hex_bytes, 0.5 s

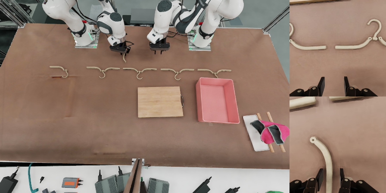R -180 913 697, -2 100 0, -98 -2 20, 35. L 104 781 610, 0 100 0, -100 0 5, 41. Camera 932, 0 95 32, 100 0 0

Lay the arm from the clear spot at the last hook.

8048057FF800800800999800800800800800800875
